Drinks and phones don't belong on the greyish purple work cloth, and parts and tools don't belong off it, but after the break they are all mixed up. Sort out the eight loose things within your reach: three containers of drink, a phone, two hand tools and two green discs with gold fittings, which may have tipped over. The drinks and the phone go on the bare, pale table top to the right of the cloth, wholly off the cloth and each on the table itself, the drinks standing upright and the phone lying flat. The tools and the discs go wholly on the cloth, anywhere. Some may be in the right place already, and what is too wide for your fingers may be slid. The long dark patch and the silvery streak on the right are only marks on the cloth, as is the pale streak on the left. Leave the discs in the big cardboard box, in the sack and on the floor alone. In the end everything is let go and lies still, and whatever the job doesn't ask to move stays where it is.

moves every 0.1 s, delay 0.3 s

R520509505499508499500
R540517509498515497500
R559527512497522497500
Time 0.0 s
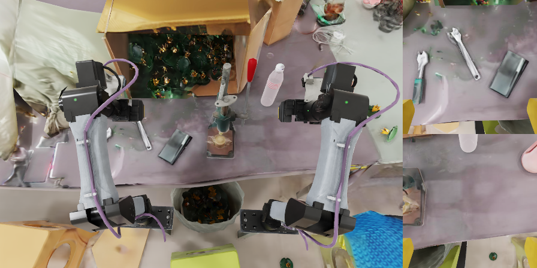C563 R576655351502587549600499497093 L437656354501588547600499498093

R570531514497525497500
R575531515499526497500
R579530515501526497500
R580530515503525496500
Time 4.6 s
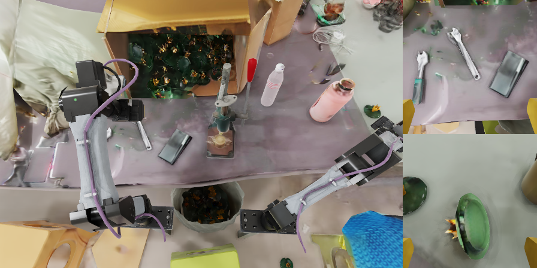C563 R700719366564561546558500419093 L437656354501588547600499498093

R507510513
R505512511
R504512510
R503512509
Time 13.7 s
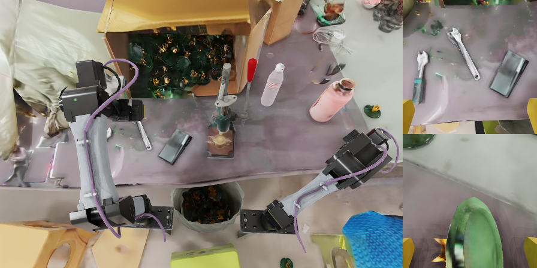C563 R673727355568560541552500415092 L437656354501588547600499498093

R498425516499495496500
R507442537495490495500
R518470557494487495500
R523495564494486495500
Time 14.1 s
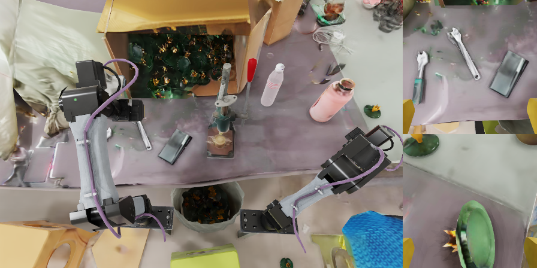C563 R670712354569559542552500415092 L437656354501588547600499498093

R526517563497487495500
R527522561501488493500
R524515553507491493500
R523502550514493492500
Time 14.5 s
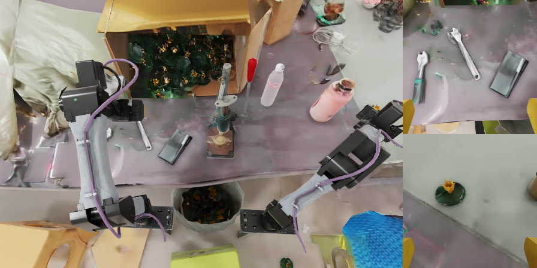C563 R679703375569552550561495421092 L437656354501588547600499498093

R519493543516494492500
R517490538517495493500
R511487527513495495500
R506486519510496496500
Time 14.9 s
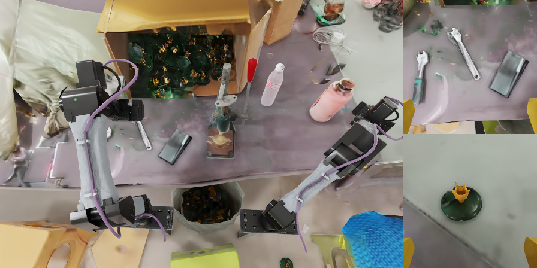C563 R687714387568548555564497424092 L437656354501588547600499498093

R505485507505498497500
R508486500502500497500
R507488499
R506488500
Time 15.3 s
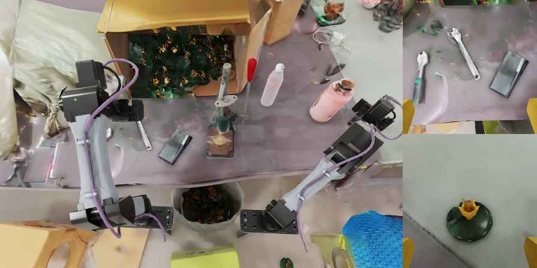C563 R689714391569541559565500424092 L437656354501588547600499498093

R505489501
R505489502
R505489502
R505488502
R505488502
R505489502
R505489502
R505488502
R505489502
R505489502
R505489502
R505489502501498498467
R506491503501498498468
R512502510501498499483
R520514517
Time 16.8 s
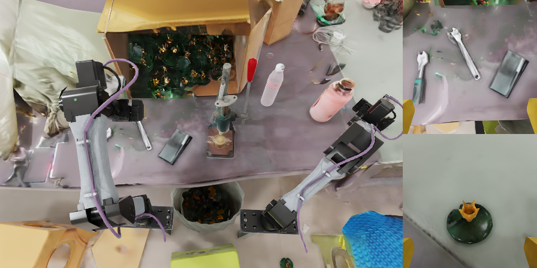C563 R689714392569541559565500424077 L437656354501588547600499498093

R522525519499499501500
R519535515497499503500
R515534511495499504500
R512524509496499503500
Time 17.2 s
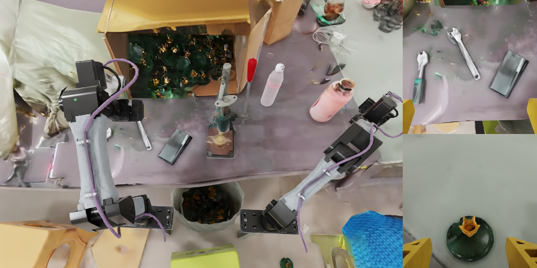C563 R695714396571536560565500424060 L437656354501588547600499498093

R510517508497499503500
R509514506498498502500
R508515506498498502500
R506517504497498503500
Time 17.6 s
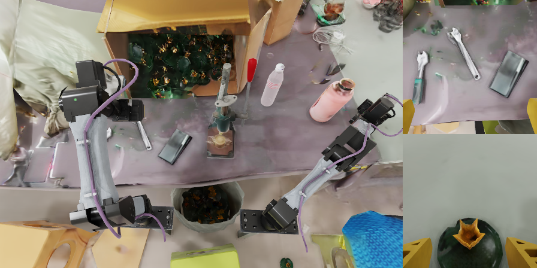C563 R699722400570539560565500424060 L437656354501588547600499498093

R505518502497499503500
R504517502497499503500
R504510501498499502500
R503504500
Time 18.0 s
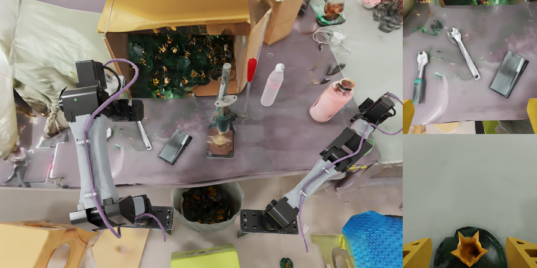C563 R701724402570538560565500424060 L437656354501588547600499498093

R501503499
R501503499
R501503499
R501503499
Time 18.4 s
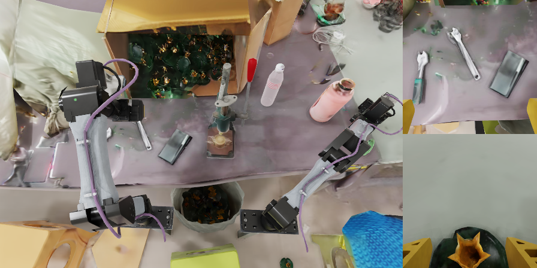C563 R702725403570539560565500424060 L437656354501588547600499498093

R501503499
R501503499
R501503499
R501503499
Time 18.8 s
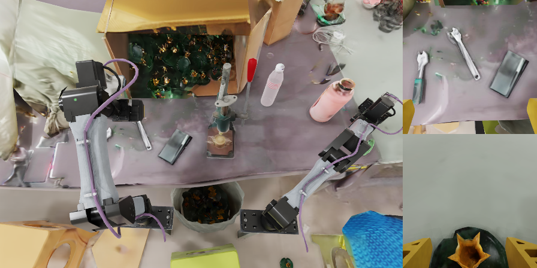C563 R702725403570539560565500424060 L437656354501588547600499498093

R501503499
R501503499
R501504499
R501506498
R500507498
R500506498
R500504499
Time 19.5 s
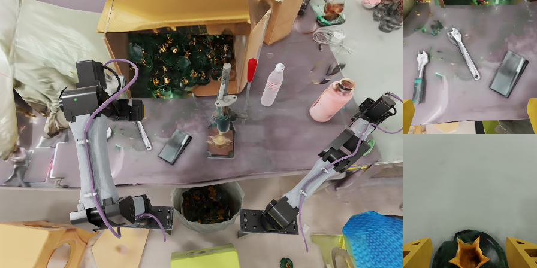C563 R702724403570539560565500424060 L437656354501588547600499498093

R501504499
R501503499
R501502499500499500460
R500501498500499500460
R501501498500499500460
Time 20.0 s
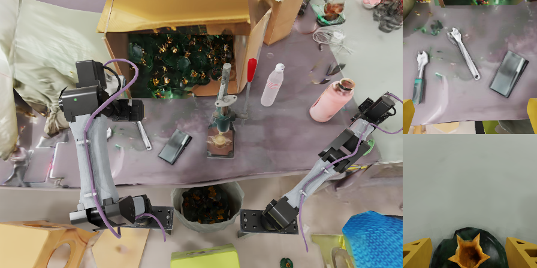C563 R702725403570540559565500424060 L437656354501588547600499498093

R500502498500499500474
R500501499500499500474
R500501499500499500474
R500501499
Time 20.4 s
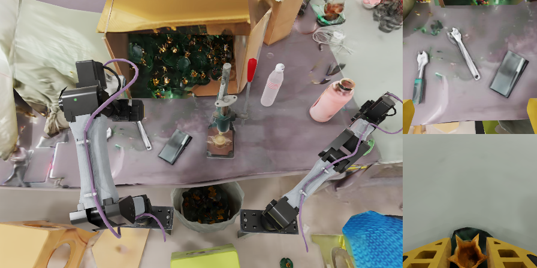C563 R702725403570540559565500424026 L437656354501588547600499498093

R500501498
R500501499
R500502499
R500501498
hold
R500501498
R500502499
R500501499
R500481499
R501461500500499499490
R495440495500498499490
R489420491500496500490
R475416480501493499490
R465417473503490496490
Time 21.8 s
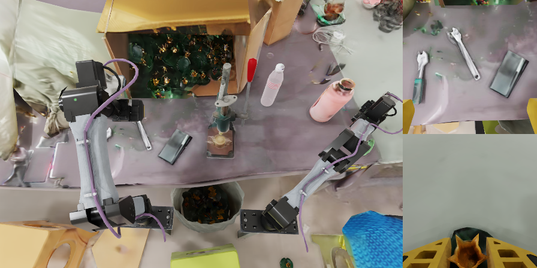C563 R702725403569542559565501424026 L437656354501588547600499498093

R453435465504489495490
R449449465506488492490
R442463464507490491490
R437468464507492490490
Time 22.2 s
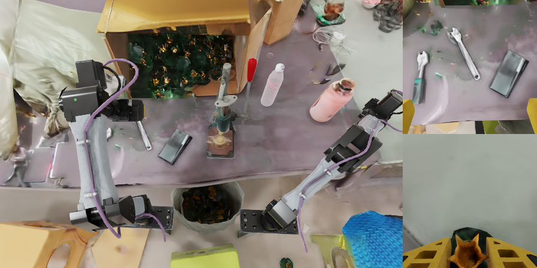C563 R691711393562548562570503428026 L437656354501588547600499498093

R436467464509496489490
R438463465510499488490
R445464461511503487490
R449470457510506487490
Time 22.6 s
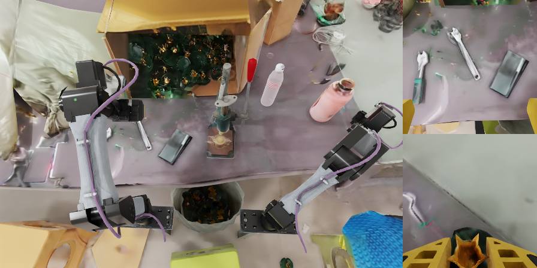C563 R670715377556552564573504432026 L437656354501588547600499498093

R463481456509509488490
R474489457509512489490
R489495473509510489490
R497498485508508490490
